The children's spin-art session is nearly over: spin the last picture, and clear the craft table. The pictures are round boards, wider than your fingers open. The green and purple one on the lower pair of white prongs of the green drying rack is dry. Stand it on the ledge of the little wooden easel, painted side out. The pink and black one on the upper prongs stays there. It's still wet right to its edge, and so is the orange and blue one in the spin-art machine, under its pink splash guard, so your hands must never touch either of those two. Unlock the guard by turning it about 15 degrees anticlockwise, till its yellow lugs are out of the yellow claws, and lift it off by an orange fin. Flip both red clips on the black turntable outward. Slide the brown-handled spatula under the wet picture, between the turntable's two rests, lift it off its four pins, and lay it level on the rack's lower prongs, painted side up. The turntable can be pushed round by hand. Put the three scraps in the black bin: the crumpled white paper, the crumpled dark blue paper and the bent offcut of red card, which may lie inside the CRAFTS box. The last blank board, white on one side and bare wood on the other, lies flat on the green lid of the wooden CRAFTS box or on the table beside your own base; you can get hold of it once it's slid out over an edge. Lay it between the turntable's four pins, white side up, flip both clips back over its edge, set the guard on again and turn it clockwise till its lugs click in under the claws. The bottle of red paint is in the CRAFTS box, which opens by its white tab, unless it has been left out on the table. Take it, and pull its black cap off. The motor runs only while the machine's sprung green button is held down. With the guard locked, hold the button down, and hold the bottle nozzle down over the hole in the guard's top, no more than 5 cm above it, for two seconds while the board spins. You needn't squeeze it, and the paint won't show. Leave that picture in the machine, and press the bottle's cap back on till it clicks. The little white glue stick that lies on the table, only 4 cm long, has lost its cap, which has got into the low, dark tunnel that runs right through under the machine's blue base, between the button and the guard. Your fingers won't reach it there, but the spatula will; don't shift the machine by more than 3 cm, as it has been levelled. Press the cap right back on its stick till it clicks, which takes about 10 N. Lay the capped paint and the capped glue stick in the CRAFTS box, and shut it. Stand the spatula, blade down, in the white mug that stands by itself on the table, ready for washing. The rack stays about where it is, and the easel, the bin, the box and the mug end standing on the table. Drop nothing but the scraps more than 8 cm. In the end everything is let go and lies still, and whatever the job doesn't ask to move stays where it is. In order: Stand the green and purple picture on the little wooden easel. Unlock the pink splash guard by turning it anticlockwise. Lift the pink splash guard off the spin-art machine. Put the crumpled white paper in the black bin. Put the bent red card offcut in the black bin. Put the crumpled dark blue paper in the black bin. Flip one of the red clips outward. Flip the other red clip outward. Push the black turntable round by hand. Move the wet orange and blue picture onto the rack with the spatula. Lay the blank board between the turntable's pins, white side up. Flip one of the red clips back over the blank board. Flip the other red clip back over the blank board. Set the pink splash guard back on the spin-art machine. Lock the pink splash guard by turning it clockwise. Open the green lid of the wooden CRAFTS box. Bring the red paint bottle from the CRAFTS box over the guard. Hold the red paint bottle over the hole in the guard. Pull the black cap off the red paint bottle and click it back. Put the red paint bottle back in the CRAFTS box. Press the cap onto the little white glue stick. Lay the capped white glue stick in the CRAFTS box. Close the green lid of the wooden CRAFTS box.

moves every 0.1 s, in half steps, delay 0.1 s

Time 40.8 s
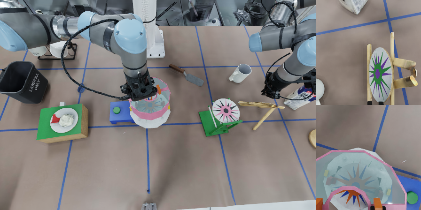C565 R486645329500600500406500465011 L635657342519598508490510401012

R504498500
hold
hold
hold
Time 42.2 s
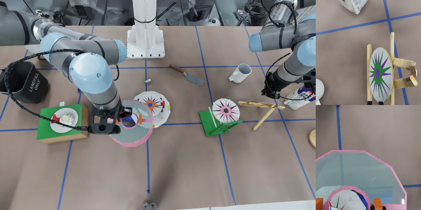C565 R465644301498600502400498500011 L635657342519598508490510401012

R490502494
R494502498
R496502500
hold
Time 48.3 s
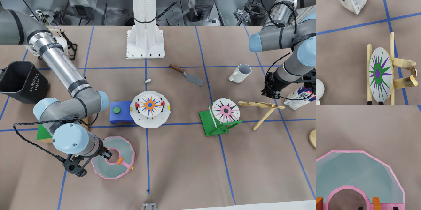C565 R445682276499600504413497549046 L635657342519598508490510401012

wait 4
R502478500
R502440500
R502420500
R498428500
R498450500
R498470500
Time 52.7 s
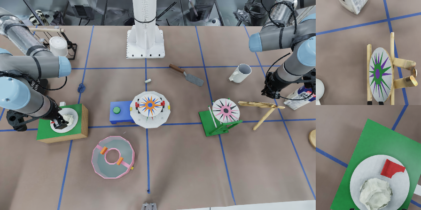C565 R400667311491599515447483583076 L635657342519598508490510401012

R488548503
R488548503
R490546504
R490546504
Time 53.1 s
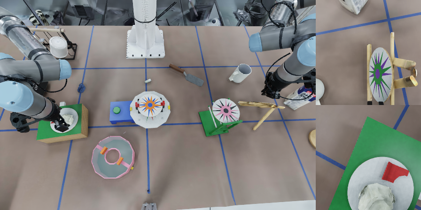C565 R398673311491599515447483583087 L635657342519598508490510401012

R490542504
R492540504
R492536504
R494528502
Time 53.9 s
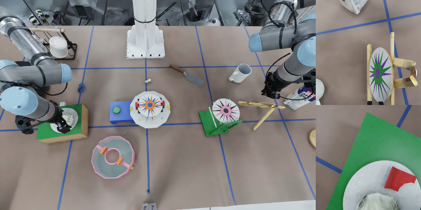C565 R396680311491599515447483583087 L635657342519598508490510401012

R500504502500500500460
hold
R500502500500500500460
R500500500500500500460
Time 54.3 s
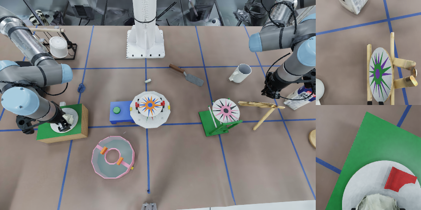C565 R396680311491599514447483583055 L635657342519598508490510401012

R500500500500500500460
R500498500500500500460
R500498500500500500460
hold
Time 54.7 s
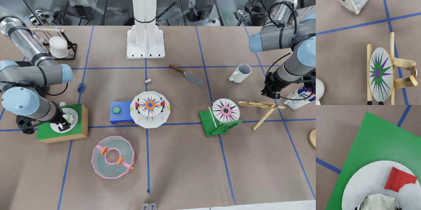C565 R396680312491598515447483583055 L635657342519598508490510401012

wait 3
R500486498
R500476498
R500470498
R500462498
R502456498
R502458498
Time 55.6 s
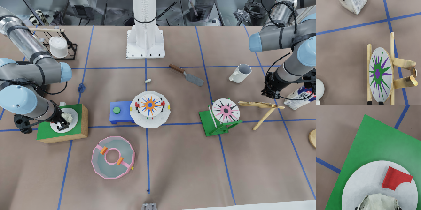C565 R396677312490598515447482583055 L635657342519598508490510401012

R502468498
R502478498
R502488498
R502494498
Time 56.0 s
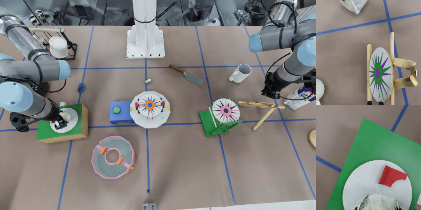C565 R396673312490598515447482583055 L635657342519598508490510401012

R502496498
hold
hold
hold
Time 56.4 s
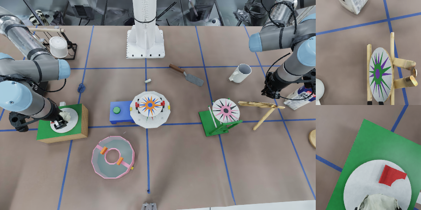C565 R397673311491599514447483583054 L635657342519598508490510401012

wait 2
R486500507
R451490526498500498490
R401472557496500498490
R353450593492502496490
R322428630490502494490
R308408657488502493460
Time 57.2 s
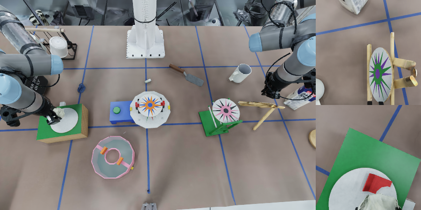C565 R387670317492599513447485583053 L635657342519598508490510401012

R352424631490502494460
R367416636490502496460
R390420629490502496490
R413430610492502496490
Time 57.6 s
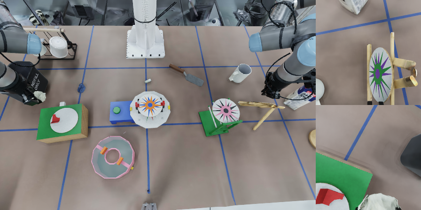C565 R367660333494599509448490585053 L635657342519598508490510401012

R440448579
R466468550
R483482527
R491492514
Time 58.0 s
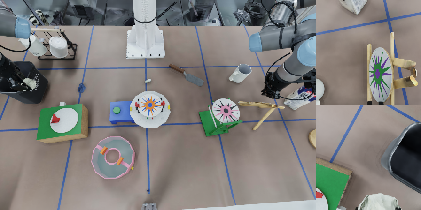C565 R359653344496600506448493585053 L635657342519598508490510401012

R496496508
R498498504
hold
hold
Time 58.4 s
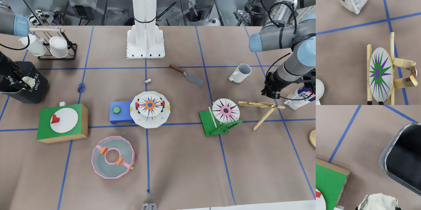C565 R358652345496600506448493585053 L635657342519598508490510401012

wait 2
R482504507
R437510529498498498490
R381514562494498496490
R337514594490496494490
R324510616488496493490
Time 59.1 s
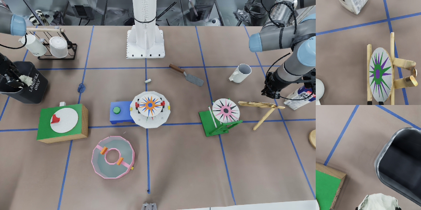C565 R349654350497600504447495585053 L635657342519598508490510401012

R349504609490496494490
R394500581492498496490
R437498553
R467498528
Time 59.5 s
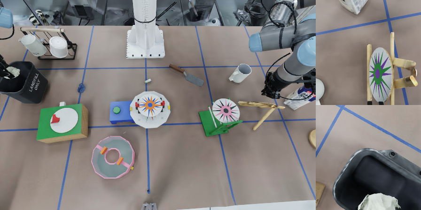C565 R332654361500600500446499584053 L635657342519598508490510401012

R485500513
R494500506
hold
hold
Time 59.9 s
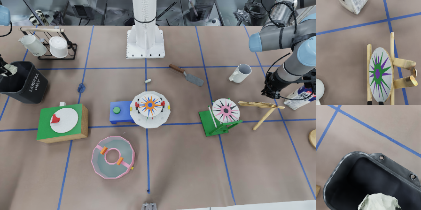C565 R330654363500600500446500584053 L635657342519598508490510401012

hold
hold
hold
R500500498500500500524
R500500500500500500524
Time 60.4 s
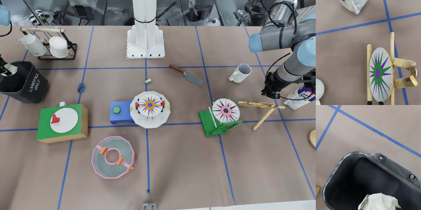C565 R330654363500600500446500584053 L635657342519598508490510401012

R500500500500500500524
R500500500500500500524
R500500500500500500524
R500500500500500500510
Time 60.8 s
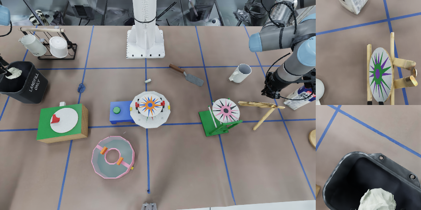C565 R330654363500600500446500584071 L635657342519598508490510401012

hold
hold
hold
hold
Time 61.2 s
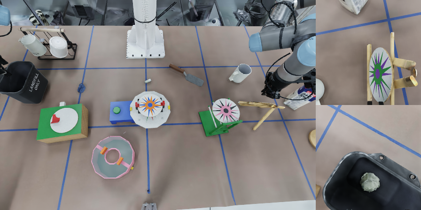C565 R330654363500600500446500584076 L635657342519598508490510401012

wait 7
R506502492500496500500
R521508473500482500500
R545516444500462500500
R572524415502442500500
R599528393500426502500
R620528380500416502500
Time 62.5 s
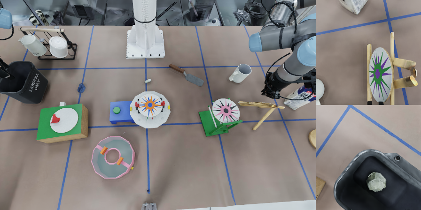C565 R334656358500600500436500577076 L635657342519598508490510401012

R630526380500412502500
R625522394500420500500
R602516417500436500500
R571510445500456500500
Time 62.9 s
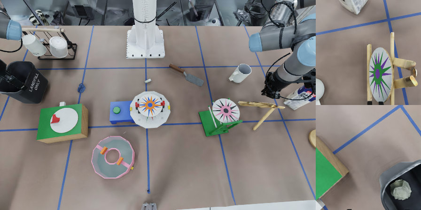C565 R350659342500600500412500547076 L635657342519598508490510401012

R544506468500474500500
R523504483500486500500
R510502492500494500500
R504502496
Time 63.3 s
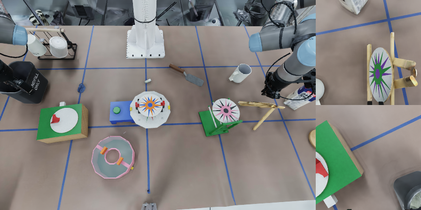C565 R355659339500600500407500538076 L635657342519598508490510401012

hold
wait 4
R511504488500494500500
R536512458500478500500
R574522417500458500500
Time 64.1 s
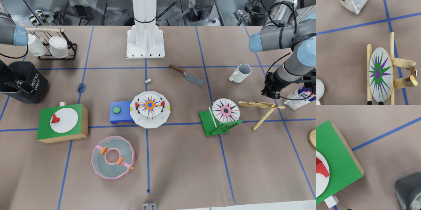C565 R356660337500600500406500535076 L635657342519598508490510401012

R614530379502438500500
R645532357502424500500
R655526357502422500500
R636518382500434500500
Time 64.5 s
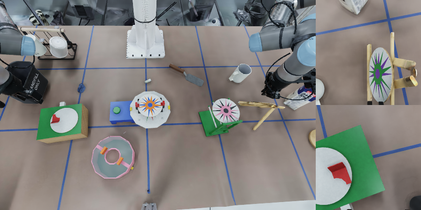C565 R368663325500600500401500514076 L635657342519598508490510401012

R598510421500454500500
R560504453500472500500
R533502476500486500500
R517500489500494500500
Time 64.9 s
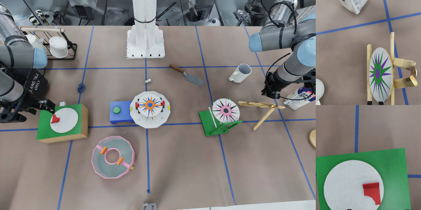C565 R381665314500600500400500491076 L635657342519598508490510401012

R508500494
hold
hold
hold
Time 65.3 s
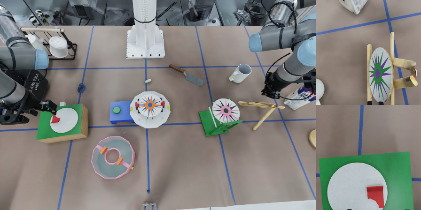C565 R382665313500600500400500490076 L635657342519598508490510401012

hold
hold
R498512500500498500484
R498524498500494500484
R500536496500492500484
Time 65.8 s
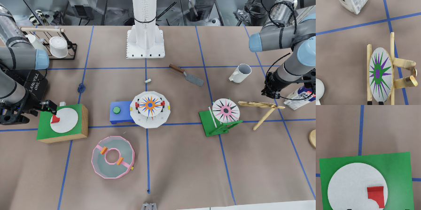C565 R383665313500600500401500490076 L635657342519598508490510401012

R500544496500490500490
R500548494500490500490
R500544496500490500500
R500544494500492500500
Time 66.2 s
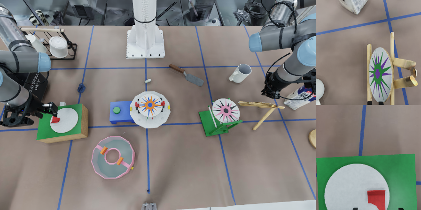C565 R383671312500600500401500486060 L635657342519598508490510401012

R500544494
R500544494
R500542492
R502538492
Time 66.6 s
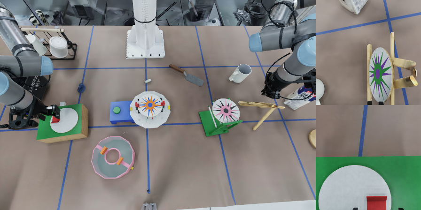C565 R383675312500600500401500484060 L635657342519598508490510401012

R502536492
R502532494
R502524494
R502516496
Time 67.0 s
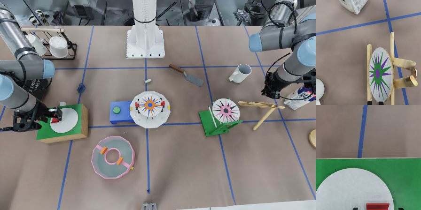C565 R383680311500600500401500484060 L635657342519598508490510401012

R500510498
R500504498500500500460
R500502500500500500460
R500500500500500500460
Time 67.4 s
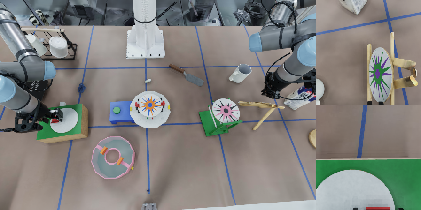C565 R383681311500600500401500484060 L635657342519598508490510401012

hold
R502500500500500500460
R500500500500500500462
R500500500500500500467
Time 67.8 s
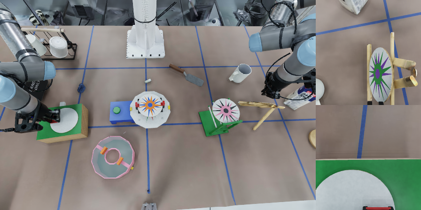C565 R383681311500600500401500484033 L635657342519598508490510401012

R500500500500500500467
R500500500500500500467
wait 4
R500488500
R500476500
R500470500
R500460498
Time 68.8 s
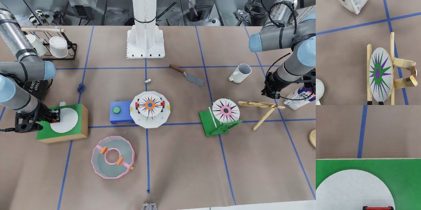C565 R383681311500600500401500484033 L635657342519598508490510401012

R500454498
R500458498
R500466500
R500478500
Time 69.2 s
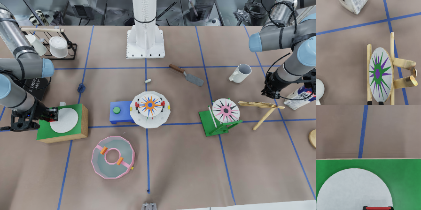C565 R383676311500600500401500484033 L635657342519598508490510401012

R500486500
R500492500
R500494498
R500496498
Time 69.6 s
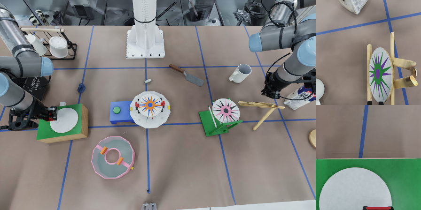C565 R383674311500600500401500484033 L635657342519598508490510401012

R498496498
hold
hold
hold
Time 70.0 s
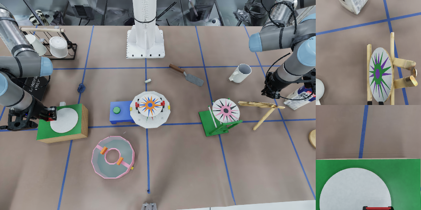C565 R383674310500600500401500484033 L635657342519598508490510401012

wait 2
R477492517502502500490
R421464562508512502490
R356428623516522505490
R309396683522534505490
R340408660518530503490
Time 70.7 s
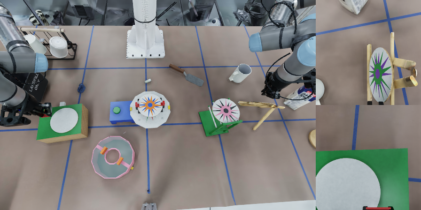C565 R372668319499600504401499489033 L635657342519598508490510401012

R347402677518532503490
R383418653516526501490
R418440612512518501490
R448460574508512500490
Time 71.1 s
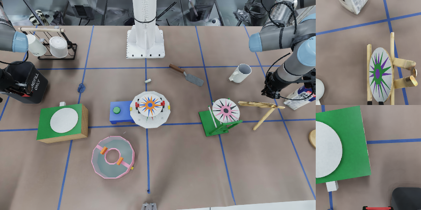C565 R354657339499599512400499501033 L635657342519598508490510401012

R472478541504506500490
R487490521
R493496512
R498500506
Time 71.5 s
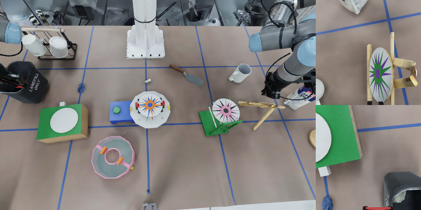C565 R351654343499599513400499504033 L635657342519598508490510401012

hold
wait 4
R450502536508510498490
R369502610522530495490
R333498650528540493490
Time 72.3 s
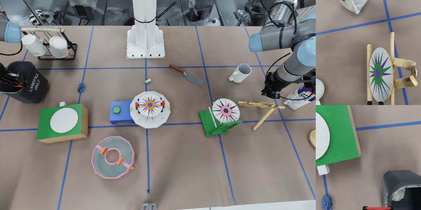C565 R348655346500599515400499506033 L635657342519598508490510401012

R353496635524536493490
R399496597516526495490
R445496557510516496490
R473498529504508498490
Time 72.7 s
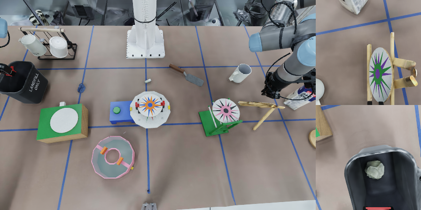C565 R332654360504597524402500519033 L635657342519598508490510401012

R487498513
R494498506
hold
hold
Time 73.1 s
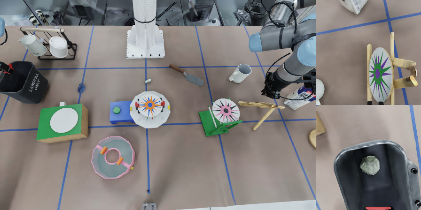C565 R329654363506597525402500522033 L635657342519598508490510401012

hold
hold
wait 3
R502500498500500500523
R502500500500500500523
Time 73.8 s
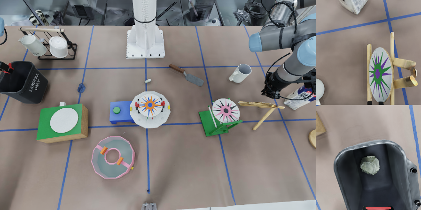C565 R330654363506597525402500522033 L635657342519598508490510401012

R500500500500500500523
R500502502500500500523
R500500502500500500523
R500500502500500500510
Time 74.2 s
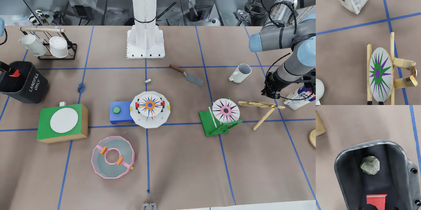C565 R330654363506597525402500522051 L635657342519598508490510401012

hold
hold
hold
hold
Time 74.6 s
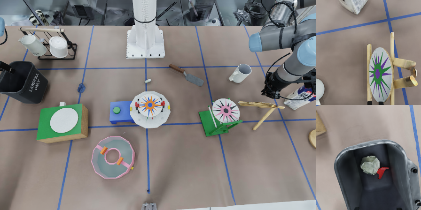C565 R330654363506597525402500522056 L635657342519598508490510401012

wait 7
R518504501500498502500
R562514505500496506500
R621524514500492508500
R675532528498490510500
R700534542496490508500
